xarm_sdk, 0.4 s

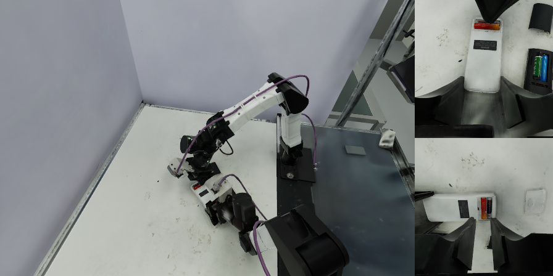R 354 -101 64, 31 30 -90, 69 -72 0, 22. L 285 -33 19, 72 -58 -39, -62 -78 1, 55. Camera 234 381 826, 12 -67 -73, -98 -19 1
right.set_servo_cartesian([353.9, -101.0, 63.9, 179.9, -25.3, 44.0])
right.set_gripper_position(204)
left.set_servo_cartesian([285.1, -32.9, 18.5, 178.9, -67.2, -37.6])
left.set_gripper_position(518)

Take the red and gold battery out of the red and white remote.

right.set_servo_cartesian([357.1, -95.8, 56.3, 179.3, -26.2, 45.6])
right.set_gripper_position(193)
left.set_servo_cartesian([273.0, -21.9, -6.4, 182.0, -61.7, -41.6])
left.set_gripper_position(193)
